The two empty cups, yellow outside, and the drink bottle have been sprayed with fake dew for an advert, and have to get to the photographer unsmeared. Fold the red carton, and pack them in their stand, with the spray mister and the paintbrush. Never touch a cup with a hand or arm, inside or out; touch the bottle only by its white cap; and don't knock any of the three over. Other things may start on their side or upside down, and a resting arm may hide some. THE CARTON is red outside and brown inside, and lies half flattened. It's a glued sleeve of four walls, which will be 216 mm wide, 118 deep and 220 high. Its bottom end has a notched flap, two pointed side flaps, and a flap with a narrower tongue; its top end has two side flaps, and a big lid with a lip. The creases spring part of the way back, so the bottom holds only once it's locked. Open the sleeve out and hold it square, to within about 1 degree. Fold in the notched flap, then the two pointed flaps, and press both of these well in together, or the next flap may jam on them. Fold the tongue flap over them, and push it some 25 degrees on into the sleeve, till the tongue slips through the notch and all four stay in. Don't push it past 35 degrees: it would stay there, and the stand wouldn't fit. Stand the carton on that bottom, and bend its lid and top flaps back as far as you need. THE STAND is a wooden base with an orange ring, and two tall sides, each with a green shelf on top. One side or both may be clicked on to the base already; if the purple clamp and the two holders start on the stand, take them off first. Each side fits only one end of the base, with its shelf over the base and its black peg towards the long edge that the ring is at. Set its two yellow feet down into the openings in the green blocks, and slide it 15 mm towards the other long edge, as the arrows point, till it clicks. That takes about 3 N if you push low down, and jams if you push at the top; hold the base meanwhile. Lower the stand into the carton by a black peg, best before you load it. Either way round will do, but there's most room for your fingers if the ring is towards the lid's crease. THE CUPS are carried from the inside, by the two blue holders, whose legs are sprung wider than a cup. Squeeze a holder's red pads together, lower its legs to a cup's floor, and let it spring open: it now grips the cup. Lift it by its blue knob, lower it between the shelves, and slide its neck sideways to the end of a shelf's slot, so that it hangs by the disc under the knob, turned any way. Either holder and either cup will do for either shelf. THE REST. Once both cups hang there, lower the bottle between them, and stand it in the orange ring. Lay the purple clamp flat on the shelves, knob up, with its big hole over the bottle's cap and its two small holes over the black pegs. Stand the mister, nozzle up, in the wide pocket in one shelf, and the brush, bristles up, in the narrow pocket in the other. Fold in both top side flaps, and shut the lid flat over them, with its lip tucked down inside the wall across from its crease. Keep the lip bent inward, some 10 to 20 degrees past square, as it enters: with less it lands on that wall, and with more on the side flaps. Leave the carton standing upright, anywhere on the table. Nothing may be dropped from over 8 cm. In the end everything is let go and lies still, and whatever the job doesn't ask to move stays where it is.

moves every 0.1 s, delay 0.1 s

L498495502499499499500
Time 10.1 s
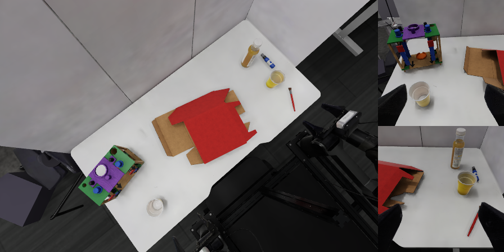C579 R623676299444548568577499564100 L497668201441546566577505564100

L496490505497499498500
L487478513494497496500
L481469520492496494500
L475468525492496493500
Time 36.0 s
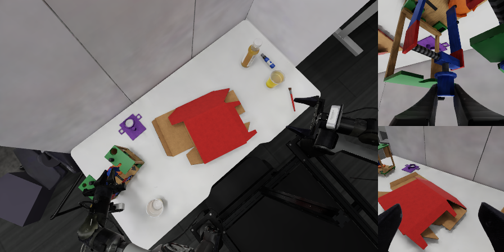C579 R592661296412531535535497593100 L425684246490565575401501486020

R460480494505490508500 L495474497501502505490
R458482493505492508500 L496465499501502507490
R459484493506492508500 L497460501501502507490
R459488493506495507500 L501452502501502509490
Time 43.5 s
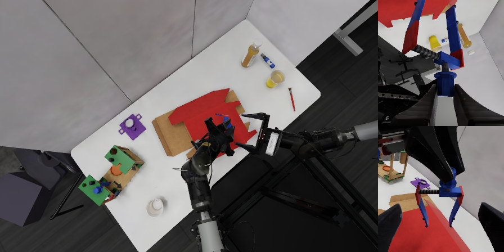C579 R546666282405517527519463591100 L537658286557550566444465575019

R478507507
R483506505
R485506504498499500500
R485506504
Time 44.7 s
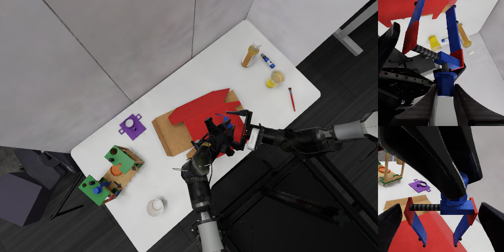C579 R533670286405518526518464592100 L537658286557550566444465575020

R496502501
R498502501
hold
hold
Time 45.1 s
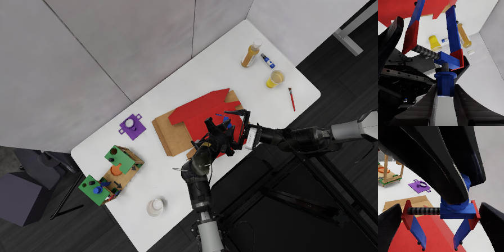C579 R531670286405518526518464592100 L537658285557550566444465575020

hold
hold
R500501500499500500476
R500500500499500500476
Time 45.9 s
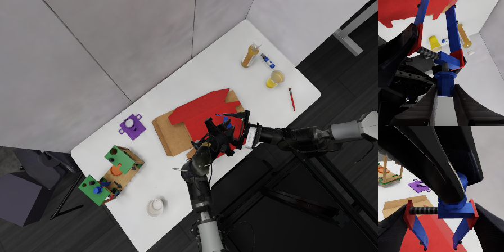C579 R531670287405518526519465592077 L537658285557550566444465575020

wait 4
L500499500500500500516
L500499500500500500516
L500499500500500500512
hold
R500498501
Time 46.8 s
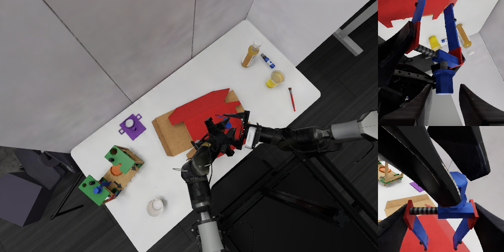C579 R531671287405519525518467593077 L537658285556550566444464575034

R500498501
R500498501 L498498498
R500498501 L495496495
R500498501 L490492488
L487490484
L489492485
L491495486
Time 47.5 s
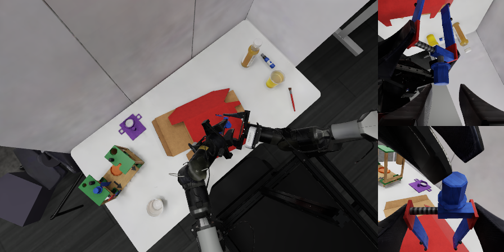C579 R531670287405519526518467592077 L534654283556548567443463574034

L491497487
L492497488
L493498489
L494498490
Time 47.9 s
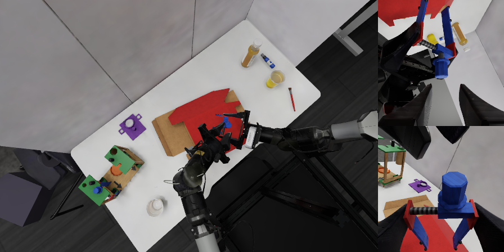C579 R531670287405518526519466592077 L532651280556548567443463574034

L495499493
L496500493
L495500492
L495500492
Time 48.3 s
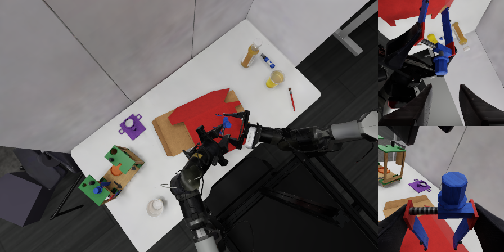C579 R531670287405518526519466592077 L530650278556548567443463574034

L497501494
L498502496
L499503497
L499503497
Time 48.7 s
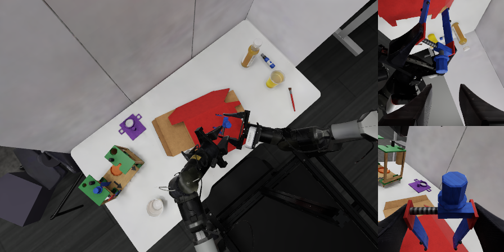C579 R531670287405518526519466592077 L529649277556548567443463574034

L499503497
L499503498
L499503498
L500502499
hold
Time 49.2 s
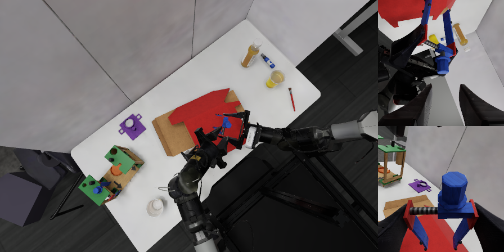C579 R531670287405518526519466592077 L529650276556549566444464574034

R500500500500500500460
R500500500500500500460
R500500500500500500460
R500500500500500500460
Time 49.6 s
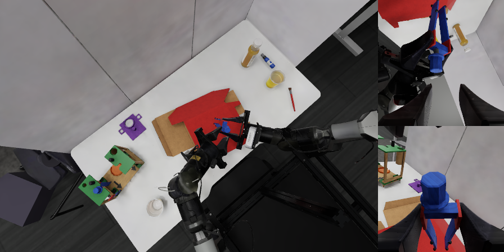C579 R531670287405518526519466592043 L529650276556549566444464574034

R500500500500500500460
R500500500500500500460
R500500500500500500460
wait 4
R505501506499502500490 L494504500499500503507
R510501513498505501490 L489507501498500505507
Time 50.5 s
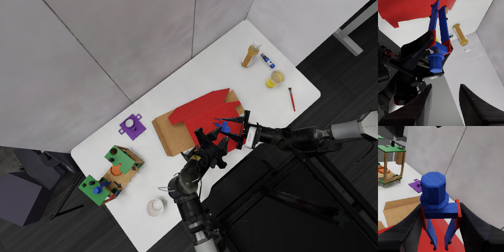C579 R531670287405518526519466592042 L529650276556549566444464575035

R519503524497509501490 L480512501498499509505
R527502532495513502490 L473517502497499512500
R528502534495514502490 L472518502497499513500
R529502535495515502490 L470518501497499514500
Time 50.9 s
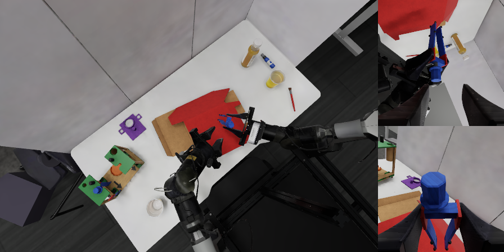C579 R536672293408519533526469591042 L523653276550556566446461575041

R531502536495516502490 L468519500496499515500
R532502536495516502490 L466519500496499516500
R533503537495516502490 L463519499496499516500
R534504536495516502490 L462519497495499516500
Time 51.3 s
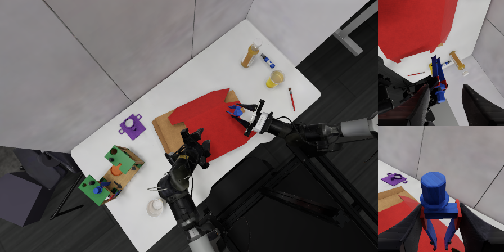C579 R546673304414519547542474587042 L513659275540566564452456576041

R533504535495516502490 L462518496495500516500
R534504534495517502490 L462517495494500516500
R535504534495517503490 L460517494494500516500
R534504532495516502490 L461516493494500515500
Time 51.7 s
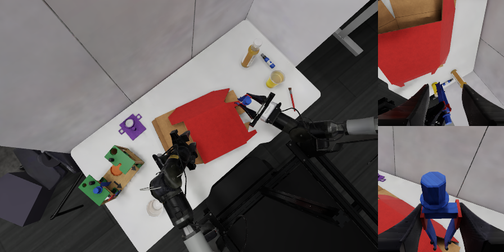C579 R556674315423520561557479579042 L501664274527575560459453578041

R534505532495516502490 L460515491493500515500
R535505532495517502490 L458514490493500516500
R534505529496516502490 L461513490493500515500
R534505528496516503490 L460513488492500515500
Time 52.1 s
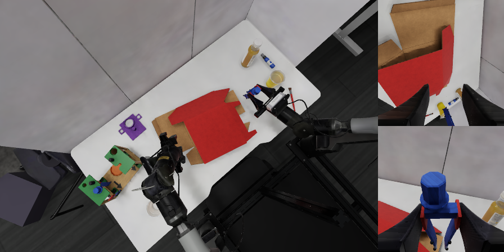C579 R565675324433522571570484570042 L490668271515582555465452581041

R535505528496516503490 L458512486492500515500
R534504527495516502490 L459511486492500514500
R534504526495516503490 L459509485492500514500
R535505526495516503490 L458508484491500514500
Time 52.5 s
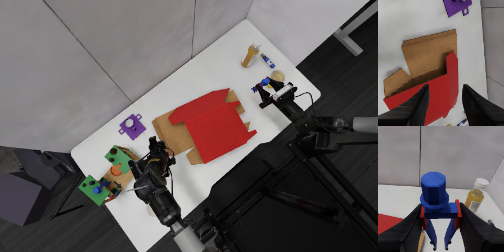C579 R577676334448524582583489555042 L476672266500588547472455585041

R533505524496515502490 L459508484491501514500
R534505523496516502490 L459507482490501514500
R535505523496516503490 L459506480490501514500
R534505523496516503490 L460505479490500513500
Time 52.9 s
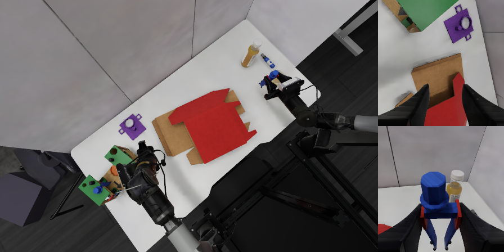C579 R587678342463527589591492540042 L463674261487592538478460589041

R534505522496516503490 L460503478489500513500
R533505522496516503490 L459502477489500513500
R531504522496516503490 L460502477489501513500
R530505520496515503490 L461501475488501513500
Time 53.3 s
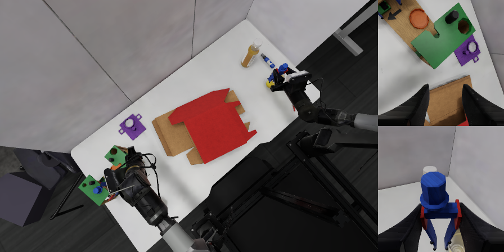C579 R598679349479530593597495523042 L450675253474593528482467593041

R529507519496514503490 L461499474487501513500
R527508517496513502490 L462498475488500512500
R520508513497510502490 L462497474488500512500
R514507510497508502490 L462496472487500511500
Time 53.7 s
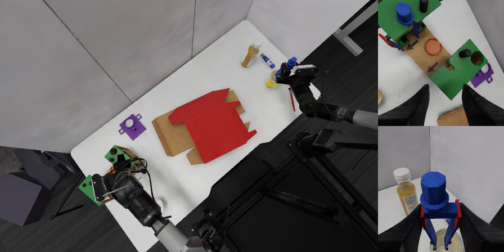C579 R608680355494532595600497508042 L439675245462591516485477596041

R510506508497506502490 L464495473487501511500
R506503505498504502490 L468495475488501510500
R503503502 L474496478489501508500
R501503501 L478496483491501507500
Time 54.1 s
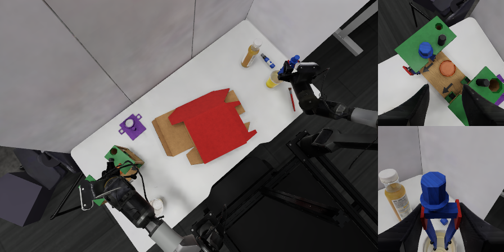C579 R611681357499533594600498502042 L428673236453588504487489598041

R500503501 L481496486493501506500
R500503501 L484497489494501505500
R500503501 L487497492496501504500
L488497494496501503500
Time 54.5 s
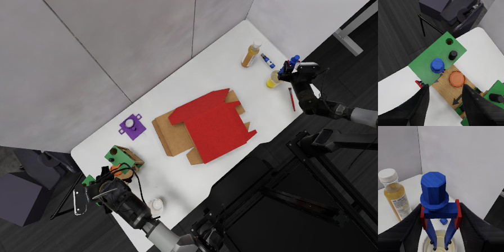C579 R611682357499534594600498501042 L424672231448586497487495599041

L489497495497501503500
L489498494496501503500
L490498493496501503500
L490498494496501503500
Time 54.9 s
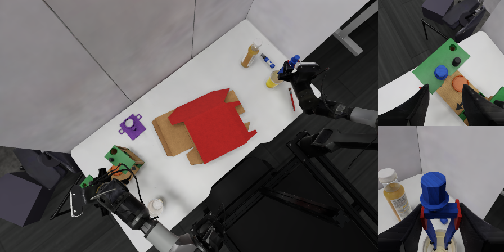C579 R611682357499534594600499501042 L421672230447584495487498599041

L492499496497501502500
L494499498
L495500499
L496500500
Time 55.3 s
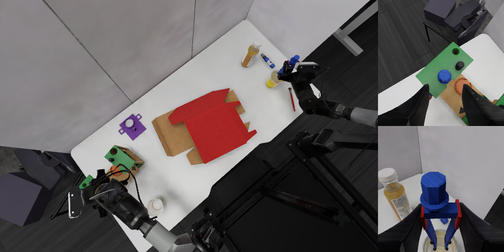C579 R611682357499534594600499501042 L420671229446584493487499599041

L496500500
L496500500
L497500500
L498499500
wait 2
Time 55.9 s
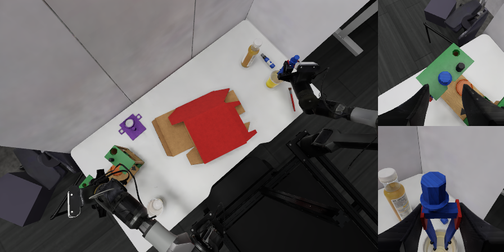C579 R611682357499534594600499501042 L419671228445583493488501599041

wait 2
R500504500
R499508501
R499519501
R500528501
R502534500
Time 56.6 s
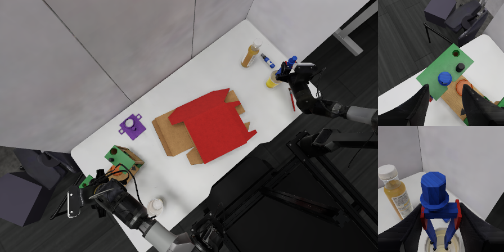C579 R610686358499535594600501501042 L419671228445583493488501599041

R503533500
R503526500
R502520500
R502516499
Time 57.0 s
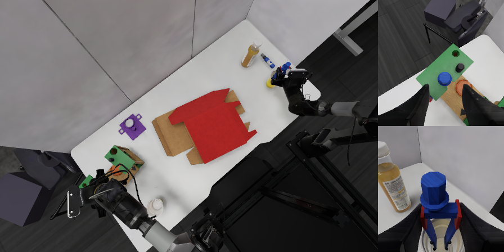C579 R610698358499536593600500501042 L419671228445583493488500599041

R502514499
R503511499
R502506499
R503504498
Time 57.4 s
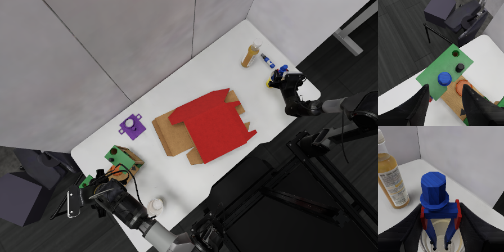C579 R610703358499536593600500501042 L419671228445583493488500599041

R503505498
R503506498
R502505499
R502503499
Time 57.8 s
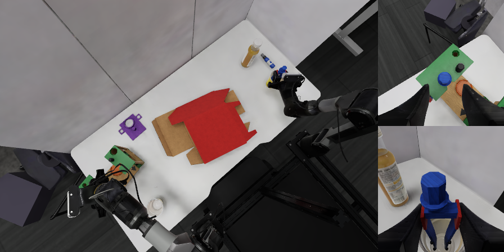C579 R610705358500536593600500500042 L419671228445583493488500599041

R502503498
R503501498
R503500498
R503500498
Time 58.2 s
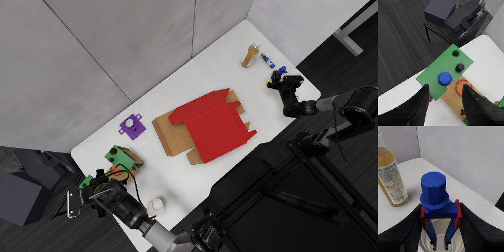C579 R610706358500535594600501500042 L419671228445583493488500599041

R503500498
R503500498
R503500498
R502500498500500499514
R502500499500500500507
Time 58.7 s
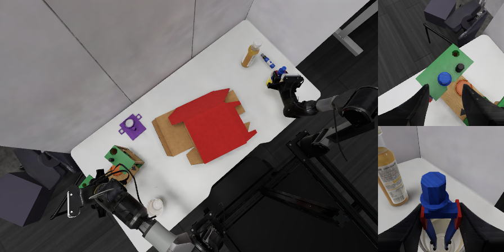C579 R610706358499535594600500501043 L419671228445583493488500599041

R501500499500500500505
hold
hold
hold
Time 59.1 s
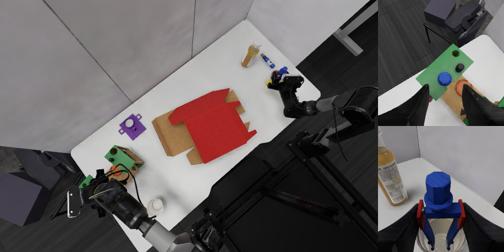C579 R611706358499534594600500501050 L419671228445583493488500599041

hold
R500500500500500500509
R500500500500500500509
hold
hold
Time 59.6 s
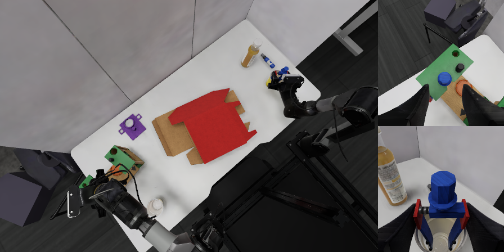C579 R611706358499534594600500501059 L419671228445583493488500599041

hold
hold
R500500500500500500525
R500500500500500500525
R500500500500500500513
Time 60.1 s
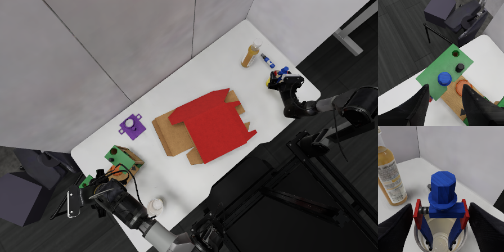C579 R611706358499534594600500501077 L419671228445583493488500599041

hold
hold
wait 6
L498504499
L497507499
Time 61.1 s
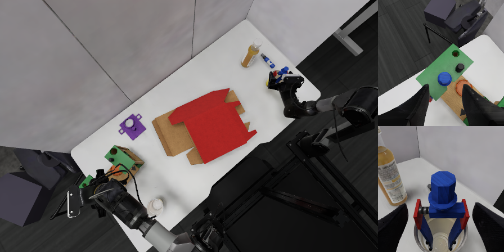C579 R611706358499534594600500501084 L419671229445583493488500599041

L493516499500499501500
L492523498
L493520498
L494518497
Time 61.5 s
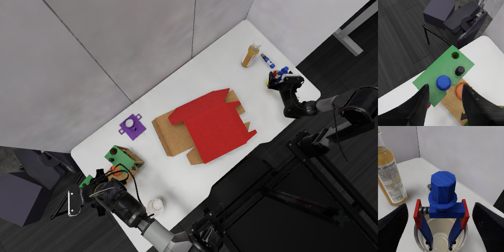C579 R611706358499534594600500501084 L417675229444582493488500599041

L494516497
L494516497
L496514498
L497512498
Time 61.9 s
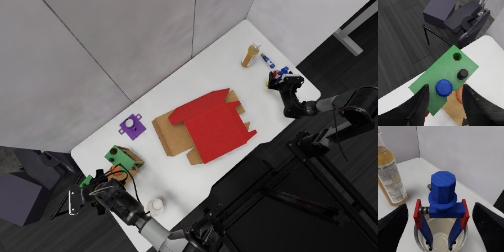C579 R611706358499534594600500501084 L415680228444582493488500599041

L497510498
L496510497
L497510497
L497510497
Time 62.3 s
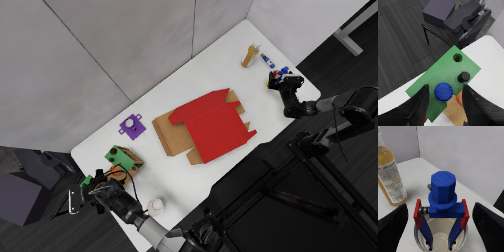C579 R611706358499534594600500501084 L413682228443582493488500599041

L498510497
L499507498
L500505498
L501504498
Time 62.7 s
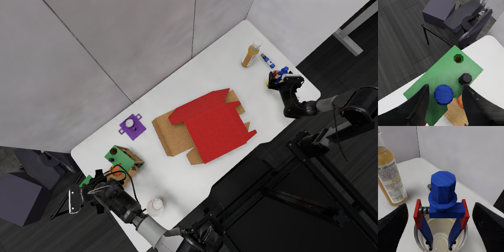C579 R611706358499534594600500501084 L412683228443582493488500599041

L501504498
L501504498
L501504498
L501504498500499499460
L501504498500499499460
L501502499500499500474
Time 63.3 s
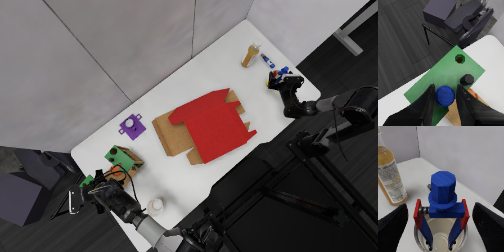C579 R611706358499534594600500501084 L412684228444582493487500599023

L501501500500500500482
L501501500500500500482
L501501500500500499482
hold
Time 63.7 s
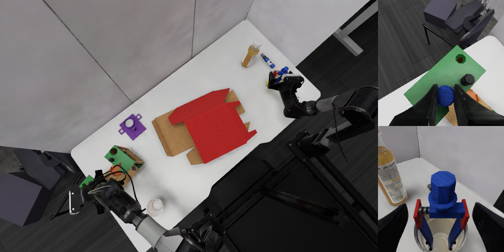C579 R611706357500534594600500501084 L412684228444582493487500599019

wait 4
R500498496 L502500501
R499495491 L503499502
R500489482 L506499506
R500485474 L508498509
R496486470499496500500 L511498512
R492490469498493500500 L512498515
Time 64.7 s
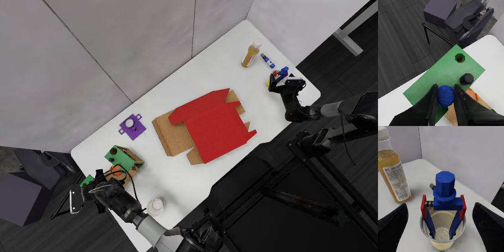C579 R610703352499534594600500501084 L413684228444582493487500599019

R482495472497486501500 L513498517
R474500475496481501500 L513498518
R467502481496478501500 L512498518
R461502486497476501500 L511498518
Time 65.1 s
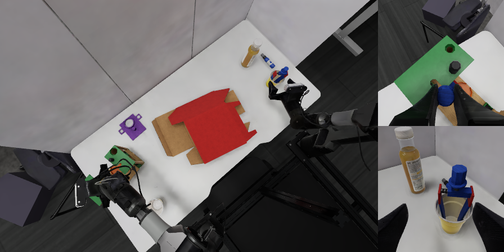C579 R605701343485536592599502516084 L417684233444583493487500599019

R458501490497475501500 L511494515500502501490
R457500492497475501500 L511487512501504502490
R457498494497475501460 L513478504501510502490
R456495496497475502460 L517471497500515501490
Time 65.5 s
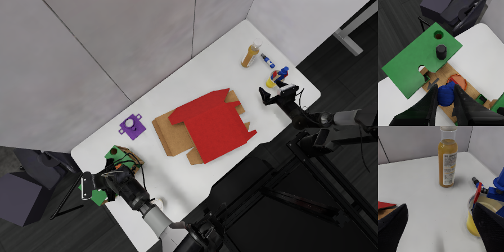C579 R592702340460540583591502542077 L421685237446584493489501599019

R455492494498475501460 L518469491500520501490
R456492493498475500460 L516470488501523502490
R456491490498475499463 L514474486501524503490
R457491489498476499481 L513477486501525503490
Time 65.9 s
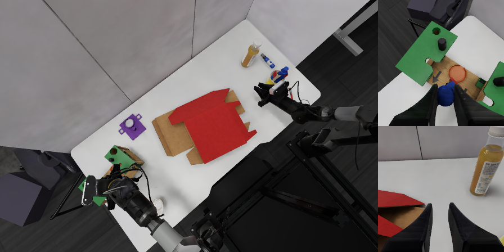C579 R580701339441541570578505563020 L427679234447585502506502600019

R458492488498476497500 L514481489501525503490
R460493487498477497500 L515484491501525503490
R474496491499485497500 L510487497501518504490
R477497492499487497500 L510490500501516504490
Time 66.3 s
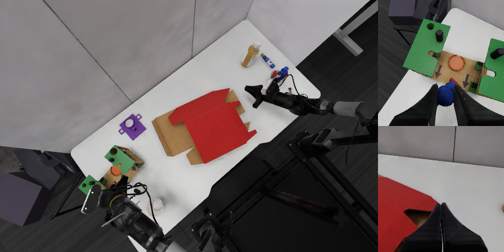C579 R566697335425543550557505582000 L432675229451586516533501594019

R478497494499488497500 L510492500502515504490
R476496494499488497500 L510492500502515503490
R484497496500492498500 L506491502502510504490
R487498497500494498500 L505491503502509504490
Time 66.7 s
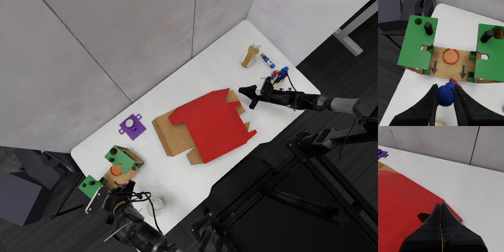C579 R558696332419546537544505590000 L436676228456586525550501587019

R488498497500495498500 L505492503502508504490
R487498497500495498500 L505492503502508504490
R488498497500495498500 L504491503502507504490
R489498497500495499500 L503491503502506503490
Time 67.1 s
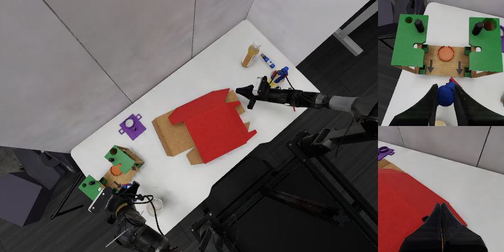C579 R554695331418547532538504592000 L439676228458586529557501582019

R489498497500496499500 L503491503502506503490
R489498497500496499500 L503492503502505503490
R490498498500496499500 L504493502502505503490
R493498500 L502492501502503503490
